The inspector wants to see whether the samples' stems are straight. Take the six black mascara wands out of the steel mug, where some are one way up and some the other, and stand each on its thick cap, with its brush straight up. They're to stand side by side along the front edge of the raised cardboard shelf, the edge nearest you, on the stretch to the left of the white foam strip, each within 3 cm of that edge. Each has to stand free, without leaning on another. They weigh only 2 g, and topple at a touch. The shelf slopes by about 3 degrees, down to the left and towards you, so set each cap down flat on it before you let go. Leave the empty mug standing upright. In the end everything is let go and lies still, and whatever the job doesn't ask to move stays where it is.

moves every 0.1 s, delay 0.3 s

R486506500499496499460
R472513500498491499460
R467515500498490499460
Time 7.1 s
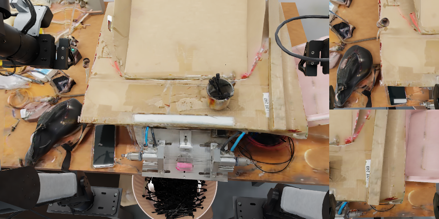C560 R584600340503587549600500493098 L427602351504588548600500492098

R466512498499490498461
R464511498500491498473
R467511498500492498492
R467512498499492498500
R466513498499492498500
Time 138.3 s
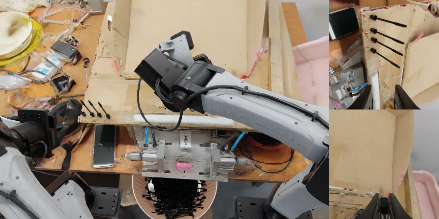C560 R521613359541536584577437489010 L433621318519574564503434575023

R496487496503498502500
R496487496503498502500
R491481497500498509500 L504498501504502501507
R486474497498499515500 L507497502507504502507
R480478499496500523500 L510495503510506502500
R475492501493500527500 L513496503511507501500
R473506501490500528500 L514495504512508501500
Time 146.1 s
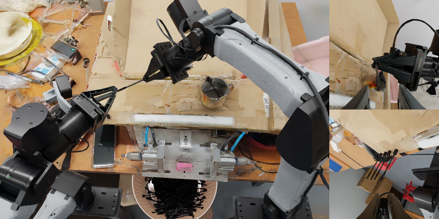C560 R483621350427568499545547424010 L464610332557516580537407492029

L508506504496502502500
L507505504496502502500
L505504504497501501500
L503503503498500501500
L503502503498500501500
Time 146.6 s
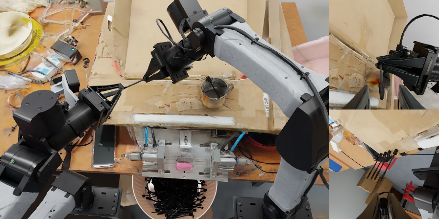C560 R483621350427568499545547424010 L467612335559525577540408499029

L502501502
L502501501
hold
hold
L501500499500500500470
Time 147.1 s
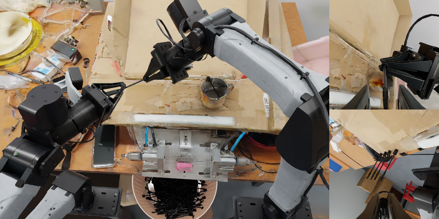C560 R483621350427568499545547424010 L468613337559529576542409502029

L501500499500500500470
L501500500500500500492
hold
hold
hold
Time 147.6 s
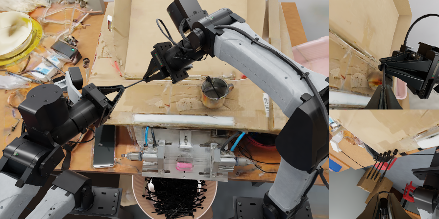C560 R483621350427568498545547424010 L468613337559528576541409502003

hold
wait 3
R500499500500500500514
R499499500500500500514
R499499500500500500509
hold
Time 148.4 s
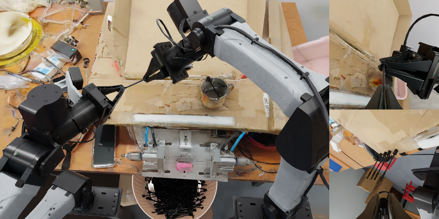C560 R483621350427568499545547424013 L468613337559528576542409502003

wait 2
R514497505501499499500 L495500497497500503497
R528494509503497497500 L490500494493500507497
R534491513505495497500 L488498494493500509497
R528489510513489496500 L491499499492501512497
R521494503516484493500 L493504502490502515497
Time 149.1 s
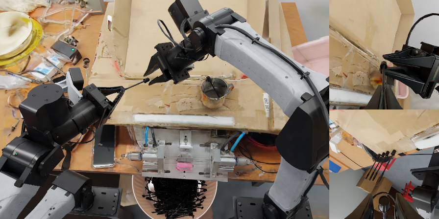C560 R486622350428569497546544423024 L468614336558533575544410506003

R519500499518481490500 L494508505487502518497
R521501501520480488500 L492509506487502519497
R524503502521480487500 L491507507488501520497
R525502503521480486500 L490507507488501520497
R525501502521480486500 L491507507488501520497
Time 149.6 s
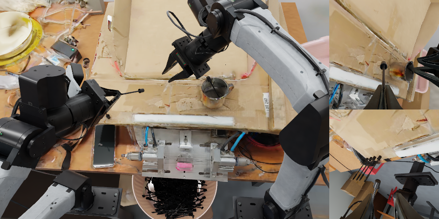C560 R497619349435576495559547434024 L465616335551557564559422522003

R525498502522480486500 L491507507488501520497
R526496501522480486500 L490507506488501520497
R528494499522480486500 L489507506488501521497
R528495498521480485500 L489508506488501521497
R529499497519481484500 L489507506488501521497
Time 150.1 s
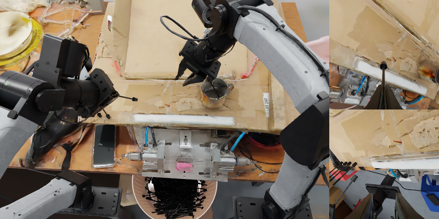C560 R506621348449586497579546460024 L463620336535582546577447536003

R530504495517481483500 L489507506488501520497
R530506495517481482500 L488508506487501521497
R529505495517481482500 L487520506490501517497
R527503496516482483500 L486530506494501513497
R521502498513485487500 L487529502496501509497
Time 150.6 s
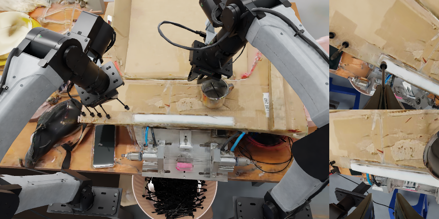C560 R514620346461592508592539491024 L461624338511596524587479544003

R522502498513485486500 L487523496495500508497
R524503497514484485500 L489515496497500506497
R525502496515483484500 L490510497498500504497
R524501497514484485500 L491509496498500504497
R521502497512486487500 L492508496498500503497
